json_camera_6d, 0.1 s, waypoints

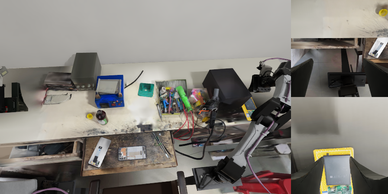R 677 -43 928, -3 4 100, 100 4 2, 44. L -502 44 554, -7 6 100, 100 -6 8, 87. Camera 814, 3 -53 -85
{"right": {"position": [0.677, -0.043, 0.928], "rotation": [0.036, -0.999, 0.038, 0.999, 0.037, 0.024], "gripper": 0.044}, "left": {"position": [-0.502, 0.044, 0.554], "rotation": [-0.063, -0.997, 0.054, 0.995, -0.059, 0.076], "gripper": 0.087}}

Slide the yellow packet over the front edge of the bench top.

{"right": {"position": [0.676, -0.044, 0.936], "rotation": [0.037, -0.999, 0.036, 0.999, 0.038, 0.021], "gripper": 0.044}, "left": {"position": [-0.502, 0.044, 0.554], "rotation": [-0.063, -0.997, 0.054, 0.995, -0.059, 0.076], "gripper": 0.087}}
